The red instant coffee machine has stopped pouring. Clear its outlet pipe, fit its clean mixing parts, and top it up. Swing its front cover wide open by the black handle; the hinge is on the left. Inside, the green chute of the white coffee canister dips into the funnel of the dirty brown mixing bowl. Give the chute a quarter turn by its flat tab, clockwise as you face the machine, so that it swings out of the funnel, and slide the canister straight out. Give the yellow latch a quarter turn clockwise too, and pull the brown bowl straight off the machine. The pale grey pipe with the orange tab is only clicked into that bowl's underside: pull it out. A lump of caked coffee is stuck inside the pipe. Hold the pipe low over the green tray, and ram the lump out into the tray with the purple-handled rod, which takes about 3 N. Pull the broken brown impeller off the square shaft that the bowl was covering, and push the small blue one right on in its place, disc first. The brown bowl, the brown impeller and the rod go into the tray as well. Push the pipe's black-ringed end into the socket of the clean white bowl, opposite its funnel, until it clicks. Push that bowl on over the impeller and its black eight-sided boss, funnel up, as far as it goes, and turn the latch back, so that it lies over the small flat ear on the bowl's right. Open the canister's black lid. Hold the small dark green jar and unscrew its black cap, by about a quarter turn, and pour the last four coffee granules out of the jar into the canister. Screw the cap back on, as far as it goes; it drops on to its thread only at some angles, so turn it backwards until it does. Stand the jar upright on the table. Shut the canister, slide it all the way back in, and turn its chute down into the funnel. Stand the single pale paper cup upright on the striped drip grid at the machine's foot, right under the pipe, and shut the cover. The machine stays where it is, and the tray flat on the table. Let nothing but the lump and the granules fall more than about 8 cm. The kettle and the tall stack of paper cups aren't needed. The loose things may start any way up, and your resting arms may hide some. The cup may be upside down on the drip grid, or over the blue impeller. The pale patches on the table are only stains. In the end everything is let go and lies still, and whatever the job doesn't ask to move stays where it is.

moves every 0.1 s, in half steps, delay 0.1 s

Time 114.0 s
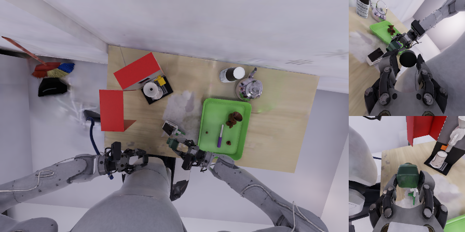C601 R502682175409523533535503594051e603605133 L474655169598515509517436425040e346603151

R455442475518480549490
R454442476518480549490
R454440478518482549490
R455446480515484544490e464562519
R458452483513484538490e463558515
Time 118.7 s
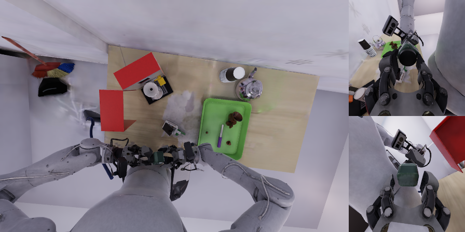C601 R487660168408462510481566573068e593622146 L479657168599507485484511402039e352613155

R553540504508504477460
R547542512514506463463 L486518502499500511490
R542542517520508455482e535438486 L471534502500500521490
R539536520520510453493e534436480 L447556503504502536490
R537536521519510451500 L432570503507502546490
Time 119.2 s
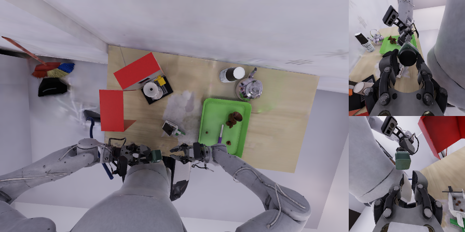C601 R498671170401488512502560580019e599613142 L475663169597518485483509402039e350610155

R535530519519510451500 L423578506508502550490
R534526517519510451500 L422578504509502552490
R532522518520510453500 L422578504509502552490
R530520518518510453500 L423576501507502552490
R527520515517510451500 L424576503507502552490
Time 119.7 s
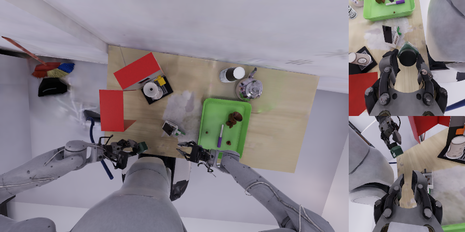C601 R506681174407530521532538587018e604599133 L455684170578561486478507403039e346600155

R527520515520508453500 L423576501506502550490
R526518511518506455500 L423576501506502550490
R526520511519508457500 L427576500506502548490
R517512508513506467500 L440566503505502540490
R510508499508502477500 L450560500506502534490
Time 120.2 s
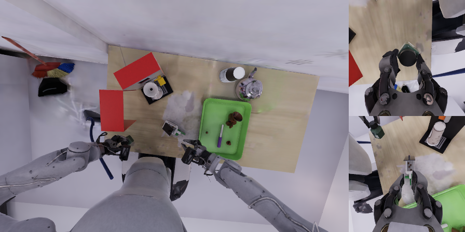C601 R514687178428560535548506588018e606592127 L435704171543590490474501403039e347602155

R504504499503500489500 L471554500504500522490
L487550498501500510490
L493544498
L496540499e511528488
L499522498500500500518e507520490
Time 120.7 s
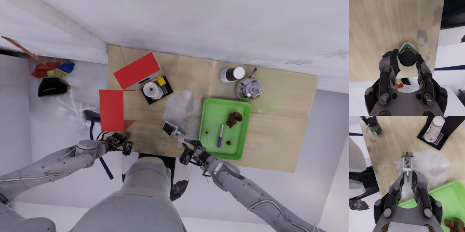C601 R515688178433565537548500588018e606591126 L429717171530595492473500404039e350609155

L501508498500498500518
L500502500500500500515
hold
hold
hold
